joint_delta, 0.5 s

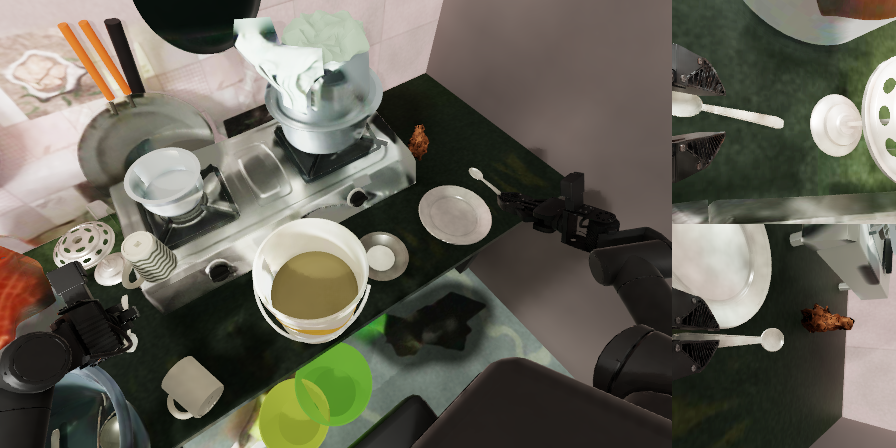R joints 26 -35 -39 -81 -27 11 37, 374 -652 65, 88 -1 -48, 1 -100 4, 10. L joints -56 40 -51 -72 93 56 45, 614 313 70, 49 10 -87, 6 -99 -9, 35. Camera 163 46 819, 45 -30 -84, -56 -83 0

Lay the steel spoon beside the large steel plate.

R476480507559494495528490 L500500500500500500500501
